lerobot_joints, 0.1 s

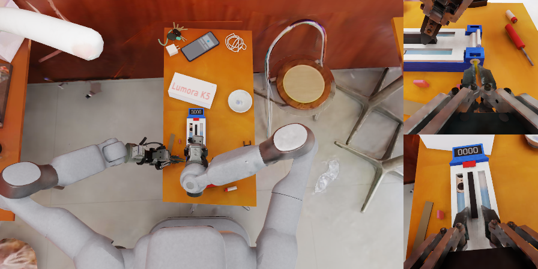R joints 33 71 -91 119 135 28 75, 441 -9 52, 62 -1 -79, -1 -100 0, 22. L joints -38 -39 112 -104 -61 -18 26, 361 49 42, -1 -82 -57, -100 1 0, 5. Camera 118 -30 1391, 25 0 -97, -1 -100 0
{"right_j1.pos": 32.7, "right_j2.pos": 70.9, "right_j3.pos": -91.4, "right_j4.pos": 118.6, "right_j5.pos": 135.5, "right_j6.pos": 27.5, "right_j7.pos": 75.3, "right_grip.pos": 25, "left_j1.pos": -38.4, "left_j2.pos": -39.5, "left_j3.pos": 112.3, "left_j4.pos": -104.1, "left_j5.pos": -60.6, "left_j6.pos": -18.0, "left_j7.pos": 25.8, "left_grip.pos": 6}

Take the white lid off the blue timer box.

{"right_j1.pos": 33.1, "right_j2.pos": 71.5, "right_j3.pos": -92.1, "right_j4.pos": 118.1, "right_j5.pos": 136.4, "right_j6.pos": 27.9, "right_j7.pos": 74.3, "right_grip.pos": 21, "left_j1.pos": -38.4, "left_j2.pos": -39.5, "left_j3.pos": 112.3, "left_j4.pos": -104.1, "left_j5.pos": -60.6, "left_j6.pos": -18.0, "left_j7.pos": 25.8, "left_grip.pos": 0}
